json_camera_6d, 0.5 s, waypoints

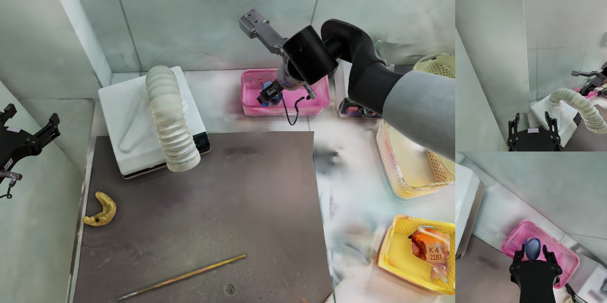R 104 -136 882, -12 6 99, 81 -58 13, 49. L -324 -56 647, 22 -73 65, 97 22 -8, 71. Camera 790, 0 -43 -90
{"right": {"position": [0.104, -0.136, 0.882], "rotation": [-0.578, -0.816, -0.017, 0.807, -0.575, 0.132], "gripper": 0.049}, "left": {"position": [-0.324, -0.056, 0.647], "rotation": [0.082, -0.649, -0.757, 0.972, 0.220, -0.084], "gripper": 0.071}}

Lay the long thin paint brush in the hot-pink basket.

{"right": {"position": [0.090, -0.110, 0.822], "rotation": [-0.700, -0.713, -0.032, 0.696, -0.693, 0.188], "gripper": 0.049}, "left": {"position": [-0.324, -0.056, 0.647], "rotation": [0.082, -0.649, -0.757, 0.972, 0.220, -0.084], "gripper": 0.071}}
